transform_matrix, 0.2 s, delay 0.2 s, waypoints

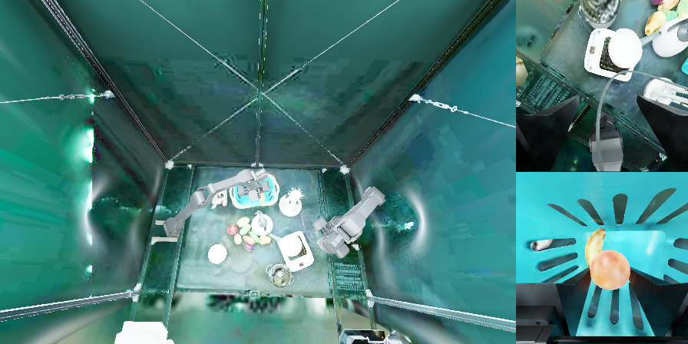R -210 12 64, 2 22 -98, 9 -97 -22, 49. L 95 333 216, 6 -17 -98, -83 -56 4, 86. Camera 234 -13 1262, -44 3 -90, 2 100 2
right matrix: 0.995 0.095 0.023 -0.210 0.088 -0.972 0.219 0.012 0.043 -0.216 -0.975 0.064; gripper: 0.049
left matrix: 0.560 -0.826 0.064 0.095 -0.809 -0.562 -0.171 0.333 0.177 0.044 -0.983 0.216; gripper: 0.086

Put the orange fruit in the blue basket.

right matrix: 0.995 0.093 0.029 -0.211 0.085 -0.973 0.213 0.010 0.048 -0.209 -0.977 0.058; gripper: 0.069
left matrix: 0.561 -0.825 0.067 0.095 -0.809 -0.564 -0.167 0.332 0.176 0.040 -0.984 0.216
